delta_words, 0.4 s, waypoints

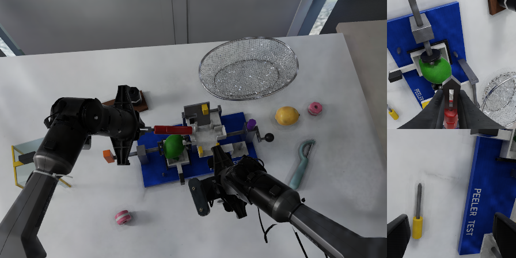R 69 779 204, -11 97 21, -34 -24 91, 78. L -126 679 303, 27 92 29, -1 -30 96, 14. Camera 893, 0 91 41, 100 0 0

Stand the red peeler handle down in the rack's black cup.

R left 96 up 32 away 54 tipaway 17 cw 8 tipleft 4 close 1 L left 92 up 26 away 40 tipaway 11 cw 9 tipleft 31 close 14
